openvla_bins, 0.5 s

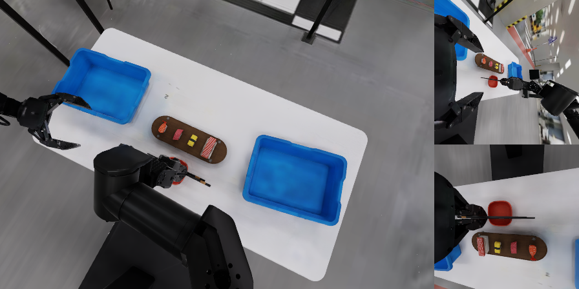R -119 95 732, 20 15 97, 41 -91 6, 4. L -366 -47 635, 89 25 38, -22 97 -12, 104. Camera 820, -1 -24 -97

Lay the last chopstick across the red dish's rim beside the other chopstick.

110 133 140 126 128 129 0 128 128 128 128 128 128 255
